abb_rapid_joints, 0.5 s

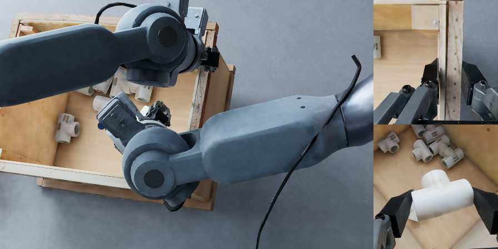R joints 7 84 -74 102 122 -28 74, 374 149 282, 40 15 -90, 67 -72 18, 66. L joints 152 53 -96 -102 -150 20 -44, 469 25 321, 20 -29 -94, -15 -95 26, 20. Camera 131 63 1330, 22 0 -98, 0 -100 0
T_ROB_R: MoveAbsJ [6.6,84.5,-73.8,102.1,121.7,-27.7,74.3], vmax, fine, tool0;
T_ROB_R: g_MoveTo 66.2;
T_ROB_L: MoveAbsJ [151.6,53.4,-96.3,-102.1,-150.1,19.8,-43.6], vmax, fine, tool0;
T_ROB_L: g_MoveTo 20.4;

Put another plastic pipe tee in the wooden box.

T_ROB_R: MoveAbsJ [4.9,88.4,-77.2,90.8,125.7,-24.9,71.7], vmax, fine, tool0;
T_ROB_R: g_MoveTo 25.0;
T_ROB_L: g_MoveTo 0.0;
